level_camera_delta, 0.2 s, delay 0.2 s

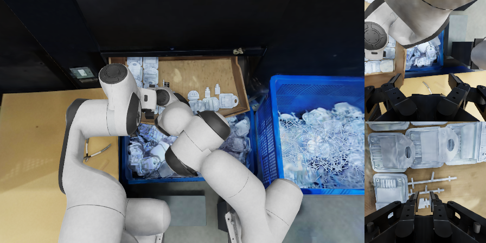R -93 1234 614, 0 88 48, 12 -48 87, 20. L -168 867 324, 1 100 -1, 1 -1 -100, 85. Camera 1622, -1 94 35, 100 1 0

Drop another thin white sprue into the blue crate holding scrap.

R493529520501501501501
